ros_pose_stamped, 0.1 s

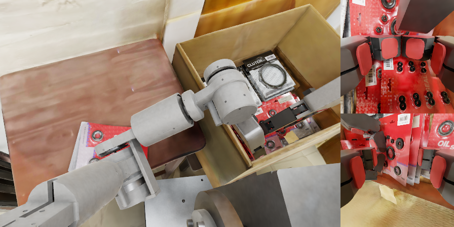R 274 -175 -95, -13 45 -89, 23 -85 -46, 106. L 255 -115 -148, -10 -48 -87, -94 -24 24, 0. Camera 72 266 622, 36 -14 -92, -11 -99 11
right_pose: {position: {x: 0.2739, y: -0.1747, z: -0.0947}, orientation: {x: -0.962, y: -0.130, z: 0.037, w: 0.237}}
right_gripper: {position: 0.1060}
left_pose: {position: {x: 0.2548, y: -0.1145, z: -0.1481}, orientation: {x: 0.780, y: -0.572, z: 0.106, w: 0.231}}
left_gripper: {position: 0.0000}

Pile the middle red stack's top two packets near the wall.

right_pose: {position: {x: 0.2719, y: -0.1708, z: -0.0964}, orientation: {x: -0.962, y: -0.130, z: 0.036, w: 0.236}}
right_gripper: {position: 0.1056}
left_pose: {position: {x: 0.2549, y: -0.1146, z: -0.1479}, orientation: {x: 0.780, y: -0.572, z: 0.106, w: 0.231}}
